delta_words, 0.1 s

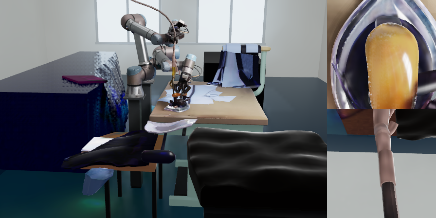R 75 210 2520, -4 27 -96, 100 0 -4, 12. L 108 613 2558, -31 84 -45, 83 0 -56, 26. Camera 701, 0 27 96, 100 0 0

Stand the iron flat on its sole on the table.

R up 1 away 1 close 7 L down 3 tipaway 0 close 20
